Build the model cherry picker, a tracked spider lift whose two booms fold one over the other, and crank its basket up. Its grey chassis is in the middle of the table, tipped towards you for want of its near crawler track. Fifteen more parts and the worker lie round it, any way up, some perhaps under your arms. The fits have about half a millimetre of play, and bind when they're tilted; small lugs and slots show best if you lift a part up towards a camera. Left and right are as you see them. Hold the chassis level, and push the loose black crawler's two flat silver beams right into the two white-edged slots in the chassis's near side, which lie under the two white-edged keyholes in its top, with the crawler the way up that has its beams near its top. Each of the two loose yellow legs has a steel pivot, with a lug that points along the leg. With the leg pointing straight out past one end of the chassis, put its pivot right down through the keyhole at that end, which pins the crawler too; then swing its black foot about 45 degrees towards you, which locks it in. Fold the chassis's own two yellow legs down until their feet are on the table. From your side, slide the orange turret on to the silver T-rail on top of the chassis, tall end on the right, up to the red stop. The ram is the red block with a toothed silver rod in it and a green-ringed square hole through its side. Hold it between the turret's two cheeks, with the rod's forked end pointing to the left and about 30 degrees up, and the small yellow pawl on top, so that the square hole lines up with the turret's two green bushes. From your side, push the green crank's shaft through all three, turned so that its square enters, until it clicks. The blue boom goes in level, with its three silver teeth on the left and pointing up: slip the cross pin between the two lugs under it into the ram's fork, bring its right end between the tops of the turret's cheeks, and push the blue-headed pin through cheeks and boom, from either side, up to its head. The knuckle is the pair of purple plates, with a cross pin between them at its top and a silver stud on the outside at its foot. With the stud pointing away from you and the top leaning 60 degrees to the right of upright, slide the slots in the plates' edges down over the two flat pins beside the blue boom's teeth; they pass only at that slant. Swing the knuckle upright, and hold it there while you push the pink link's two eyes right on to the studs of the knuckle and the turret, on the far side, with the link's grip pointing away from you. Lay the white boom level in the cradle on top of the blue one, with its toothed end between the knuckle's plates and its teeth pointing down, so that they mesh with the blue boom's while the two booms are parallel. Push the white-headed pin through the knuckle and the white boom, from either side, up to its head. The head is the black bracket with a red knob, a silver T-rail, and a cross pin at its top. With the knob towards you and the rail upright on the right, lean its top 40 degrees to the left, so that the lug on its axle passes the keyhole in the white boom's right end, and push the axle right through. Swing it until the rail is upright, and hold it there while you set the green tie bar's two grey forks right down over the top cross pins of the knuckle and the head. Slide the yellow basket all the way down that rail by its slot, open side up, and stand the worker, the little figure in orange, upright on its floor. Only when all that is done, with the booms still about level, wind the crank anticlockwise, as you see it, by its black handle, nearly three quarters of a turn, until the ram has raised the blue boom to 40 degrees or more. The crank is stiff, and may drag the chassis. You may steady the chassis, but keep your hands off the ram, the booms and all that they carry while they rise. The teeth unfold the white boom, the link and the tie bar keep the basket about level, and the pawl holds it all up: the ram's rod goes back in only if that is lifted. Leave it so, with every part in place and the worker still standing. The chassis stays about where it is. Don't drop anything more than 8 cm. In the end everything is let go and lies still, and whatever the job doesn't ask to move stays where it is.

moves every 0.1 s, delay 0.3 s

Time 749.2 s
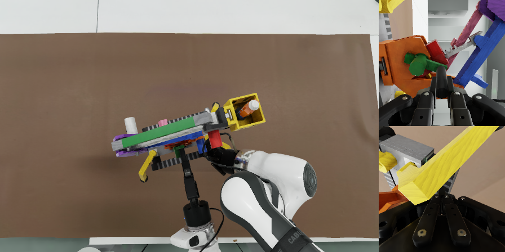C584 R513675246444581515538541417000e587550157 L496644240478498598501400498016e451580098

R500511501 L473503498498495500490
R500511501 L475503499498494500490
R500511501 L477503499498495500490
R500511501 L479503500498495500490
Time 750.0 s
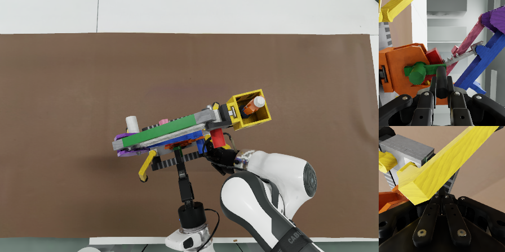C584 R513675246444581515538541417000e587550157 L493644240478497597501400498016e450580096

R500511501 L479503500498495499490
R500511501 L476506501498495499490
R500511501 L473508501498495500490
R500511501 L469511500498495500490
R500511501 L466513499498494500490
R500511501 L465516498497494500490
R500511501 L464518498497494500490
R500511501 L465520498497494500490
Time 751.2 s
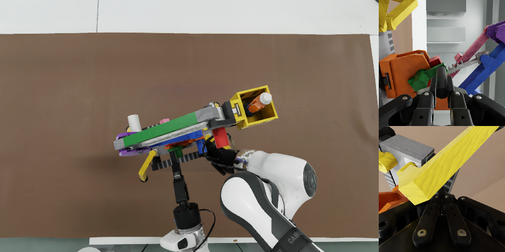C584 R513675246444581515538541417000e587550157 L489645239478497597500400496016e449580095

R500511501 L475528498497495500490
R500511501 L477527498497495500490
R500511501 L480526498497495500490
R500511501 L482526498497495501490
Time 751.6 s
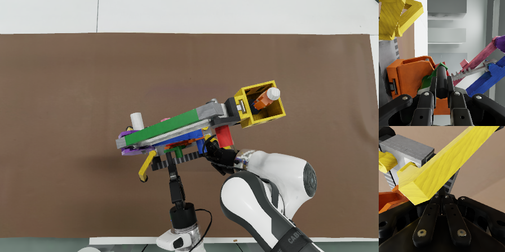C584 R513675246444581515538541417000e587550157 L486648238477497597500400497016e449580095

R500511501 L483527498497495501490
R500511501 L483525499497496500490
R500511501 L484522499498496500490
R500511501 L485519499498496500490
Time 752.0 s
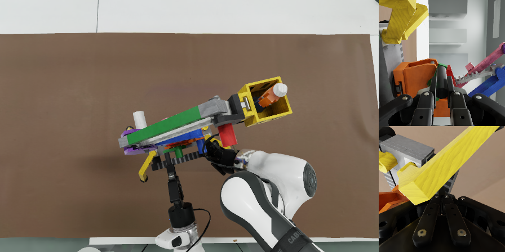C584 R513675246444581515538541417000e587550157 L485651238477497597500400497016e450580095

R500511501 L485519499497496500490
R500511501 L485519499497496500490
R500511501 L485519499497495500490
R500511501 L485519499497495500490
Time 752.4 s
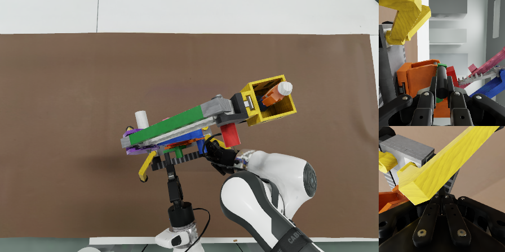C584 R513675246444581515538541417000e587550157 L485652237477497597500400497016e450581095

R500511501 L485519499497495500490
R500511501 L492509500499498500490
R500511501 L500500500500500500490
R500511501 L500500500500500500534
R500511501 L500500500500500500534
R500511501 L499502500500500500534
R500511500 L499503499500500500523
R500511500 L500503499499500500510
R500511500 L500503499
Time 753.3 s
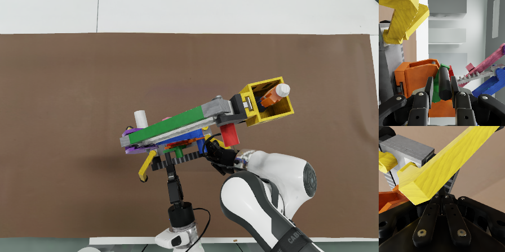C584 R513675246444581515538541417000e587550157 L485651238477496597500400496039e450581095

R500511500 L501503499
R500511500 L501503499
R500511500 L500503499
R500511500 L500503499
R500511500 L500502500
R500511500
R500511500 L502502492
R500511500 L504502483
R500501500 L506502474
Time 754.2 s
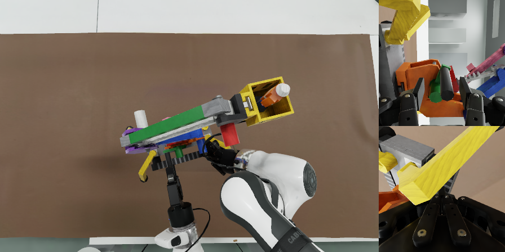C584 R513675246444581515538541417000e587550157 L485651237478497597500400496050e449581094

R500492500 L505500468
R505481498 L504500459
R510472497500500500500 L503500456500496500500
R512468496 L501500461499496501500
R515463494 L498500474499496502500
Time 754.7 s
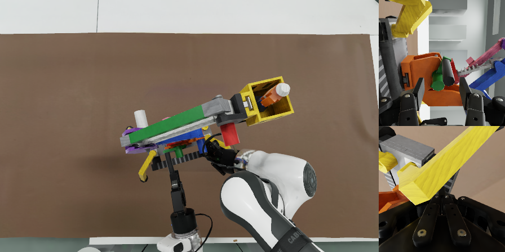C584 R513675246444582515538541417000e587549157 L489652230481496598499400496050e447580092

R517463490 L494500487498495502500
R518466487 L491500495498495501500
R517471485 L490500498497495501500
R516475484 L491500498497495501500
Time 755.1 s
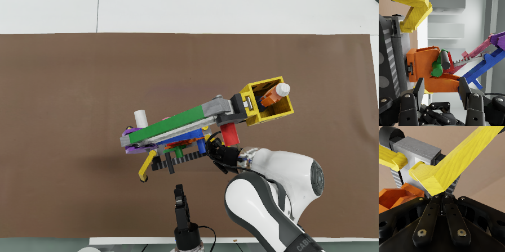C584 R514668248444581515538542417000e589548154 L492652221482495598499400495050e443579088

R515478484 L492500498498495501500
R514480485 L494499498498496501500
R514481486 L497499498499497501500
R514481486
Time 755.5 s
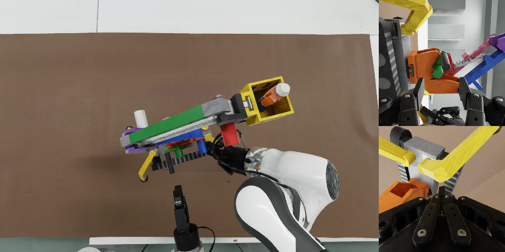C584 R517663247443581516538542418000e591547150 L490652221479496598500400495050e442578089

R514481486
R512484487 L503499500
R511486487 L503499500
R509488487 L503499500
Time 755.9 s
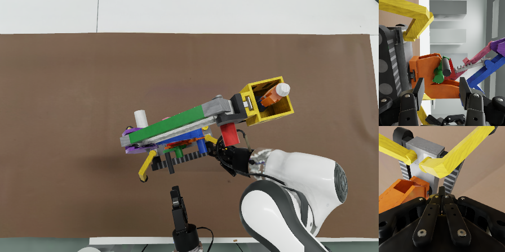C584 R518661247443581515538542418000e593546147 L488652220477497597501400497050e442577090

R509490487 L502499500
R509490488
R509490488
R507489490
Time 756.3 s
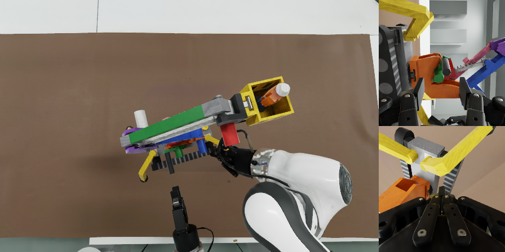C584 R519660247443581515538542418000e593546146 L489652220477497597500400497050e442577090

R505489493
R503492496
R501496499
hold
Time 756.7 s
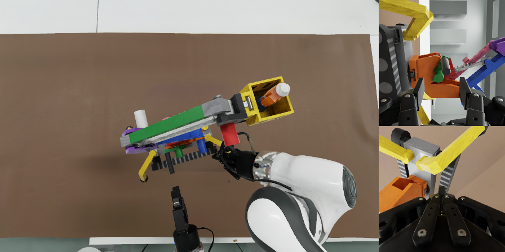C584 R521658244444582515538541417000e594546143 L489652220477497597500400497050e442577090

R499502503
R499503503
R498503503
R498503503
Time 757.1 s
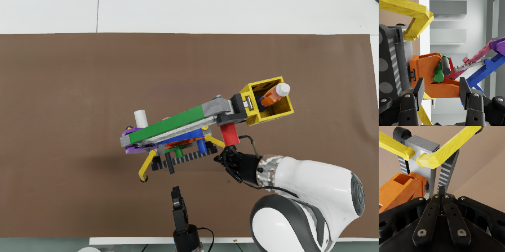C584 R521657243444581515538542417000e596545140 L489652220477497597501400497050e442577090

R498503503
R498503503
R498503503
R498502503
R498502503
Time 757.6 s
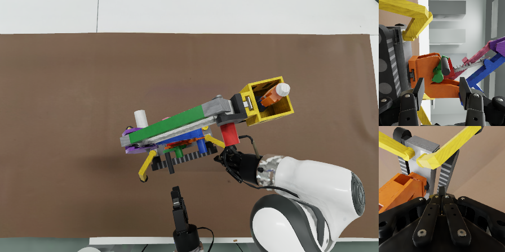C584 R521657243444581515538542417000e596545140 L489652220477496597501400496050e442578089

R498501503
R498499503
R498499503
R499499502
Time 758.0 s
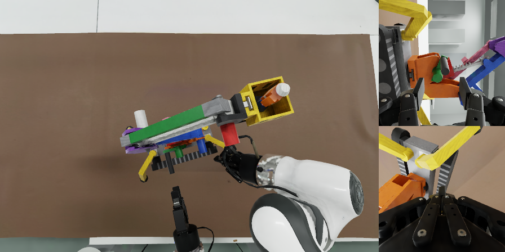C584 R521658243444582515538541417000e595545141 L489652220477496597501400496050e442578089

hold
hold
hold
hold
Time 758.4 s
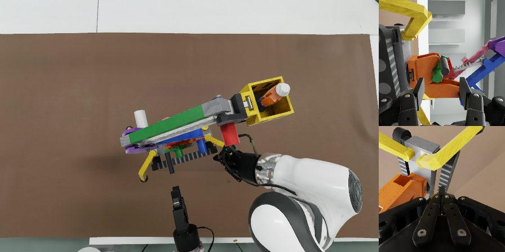C584 R521657244444581515538541417000e595546142 L489652220477496597501400496050e442578089

R500500500500500500540
R500500500500500500540
R500500500500500500540
R500500500500500500540
R500500500500500500535
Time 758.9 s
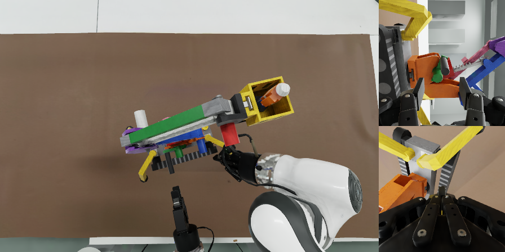C584 R521657244444581515538541417013e595546142 L489652220477496597501400496050e442578089

R500500500500500500523
R500500500500500500511
hold
hold
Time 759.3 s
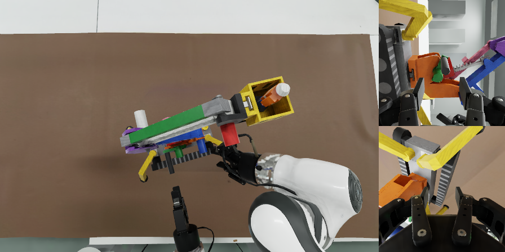C584 R521657244444581515538541417059e595546142 L489652220477496597501400496050e442578089

hold
hold
hold
hold
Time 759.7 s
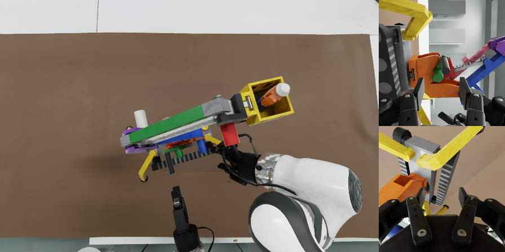C584 R521657244444581515538541417060e595546142 L489652220477496597501400496050e442578089

hold
hold
hold
hold
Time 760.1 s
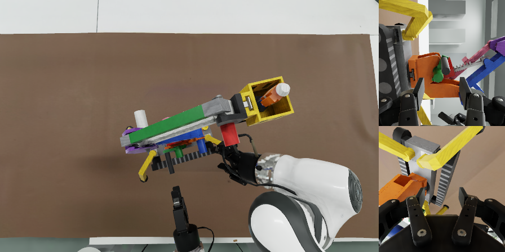C584 R521657244444581515538541417060e595546142 L489652220477496597501400496050e442578089

hold
hold
hold
hold
